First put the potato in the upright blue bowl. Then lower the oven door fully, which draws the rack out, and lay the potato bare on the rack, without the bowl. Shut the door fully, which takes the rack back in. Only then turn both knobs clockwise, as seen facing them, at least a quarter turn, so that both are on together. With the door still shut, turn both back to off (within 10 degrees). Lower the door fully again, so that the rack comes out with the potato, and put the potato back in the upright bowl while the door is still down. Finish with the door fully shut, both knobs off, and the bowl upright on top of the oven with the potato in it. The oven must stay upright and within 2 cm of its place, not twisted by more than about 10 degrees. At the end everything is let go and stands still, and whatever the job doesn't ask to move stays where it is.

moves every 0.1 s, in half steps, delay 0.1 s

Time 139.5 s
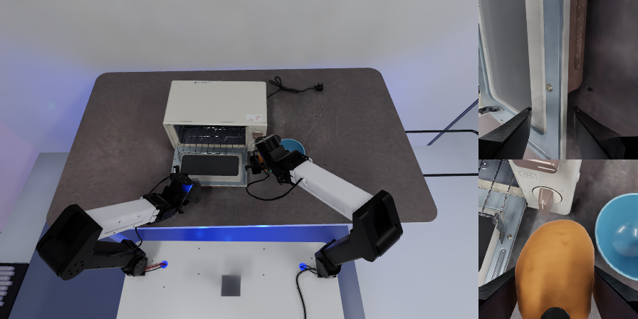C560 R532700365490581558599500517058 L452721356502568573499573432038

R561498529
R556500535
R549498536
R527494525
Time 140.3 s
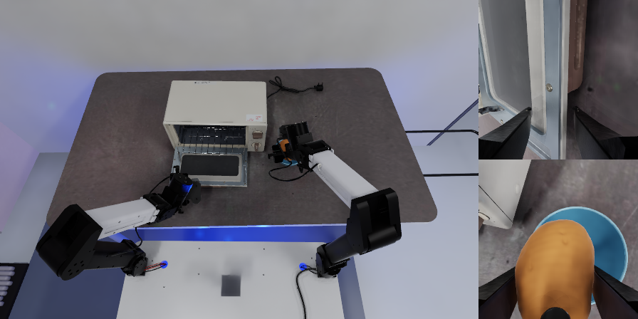C560 R550702376491582556599501516058 L452721356502568573499573432038

R511494519501496498490
R508494515
R507494513
R508494511
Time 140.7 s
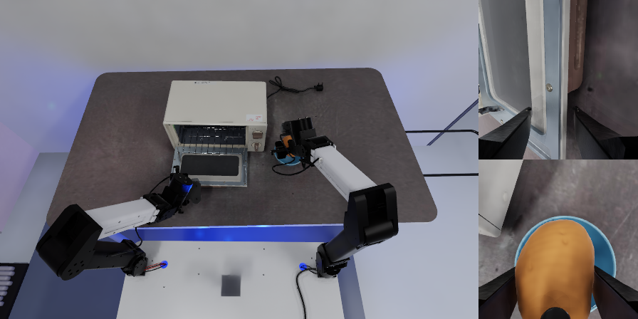C560 R552702379491582556599500517058 L452721356502568573499573432038

R508496511
R507496508
R503496504
R499494502
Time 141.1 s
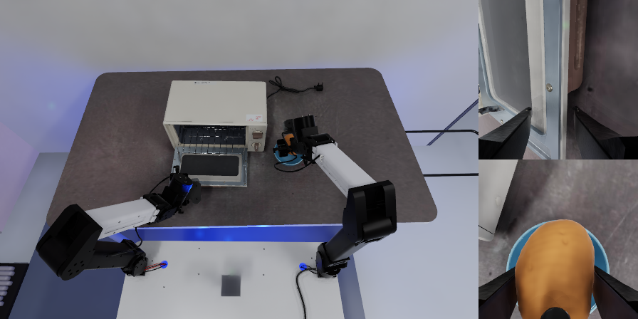C560 R554702381491583556599500516058 L452721356502568573499573432038

R497494501
R500494500
R498496499
R498496499
R498496499
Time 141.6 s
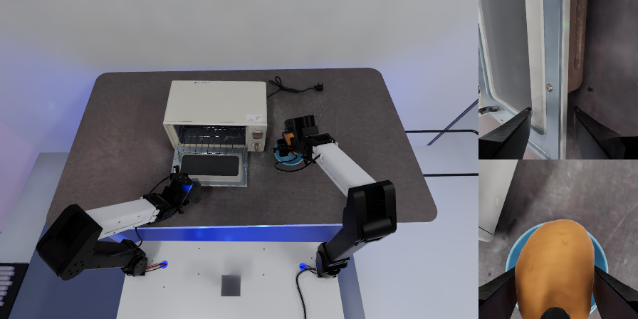C560 R554702381491583556599500517058 L452721356502568573499573432038

R498496499
hold
hold
hold
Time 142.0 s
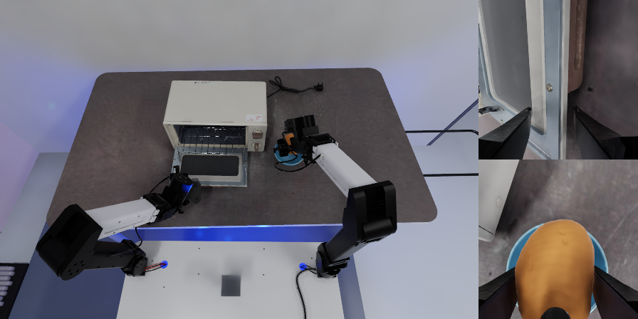C560 R554701381490582556598500517058 L452721356502568573499573432038

hold
R500524504
R503544508
R504554506
R504534505
R502524505
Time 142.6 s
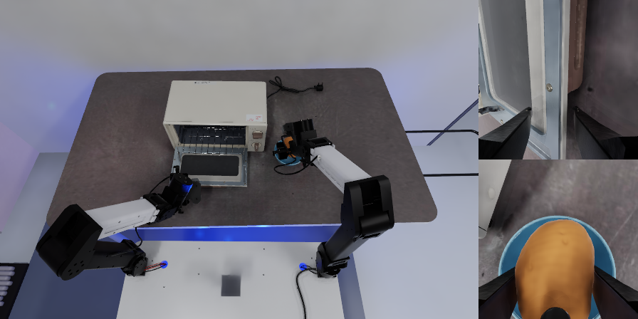C560 R554708382490583555598500518058 L452721356502568573499573432038

R503528504
R503532499
R502526501
R503522504
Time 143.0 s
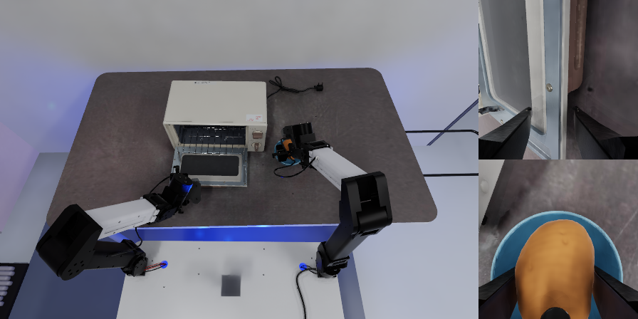C560 R554712382490582556598500518058 L452721356502568573499573432038

R504522502
R503516499
R503516499
R503520499
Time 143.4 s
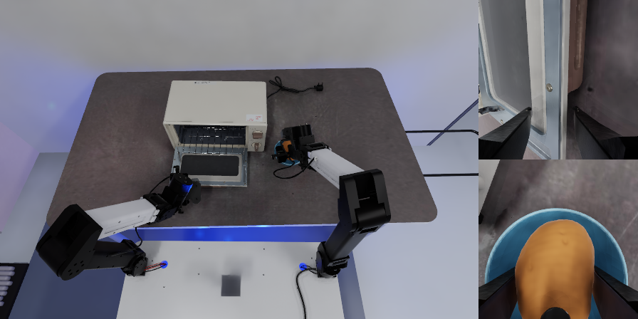C560 R554714383490582556598500518058 L452721356502568573499573432038

R503520499
R503512499498502499514
R503506499500502500512
R503506499500500500510
